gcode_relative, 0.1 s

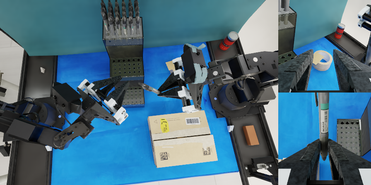R -22 -62 342, -3 82 -57, 100 -1 -7, 8. L 11 49 380, 69 -72 -9, -69 -69 25, 25. Camera -146 18 779, 29 -3 -96, -11 -99 0

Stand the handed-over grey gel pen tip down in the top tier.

T1 G91 G1 X3.1 Y9.5 Z3.5 A0.9 B-0.5 C-0.2 S0.0
T2 G91 G1 X-10.9 Y-1.0 Z2.3 A-2.0 B0.0 C-0.7 S26.3
